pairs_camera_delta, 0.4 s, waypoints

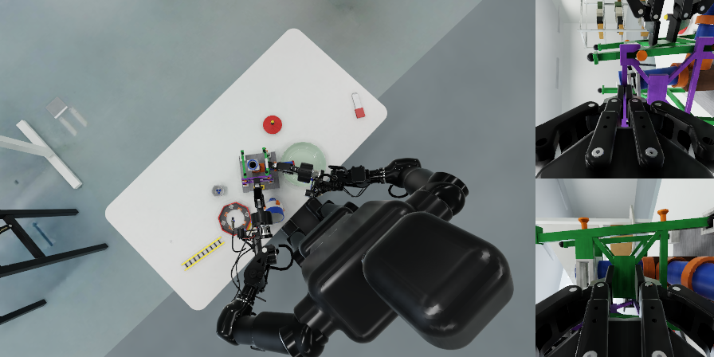R 9 -52 1055, -97 -22 8, 6 9 99, 23. L -39 10 990, -13 -97 21, 2 21 98, 5. Camera 1173, -1 -10 -99

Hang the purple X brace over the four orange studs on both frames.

R: position x=+0 y=+0 z=+0 rotation rx=+0.0 ry=-0.1 rz=+0.0 grip=+12 | L: position x=+1 y=+1 z=+9 rotation rx=+0.6 ry=+0.0 rz=+0.0 grip=+12
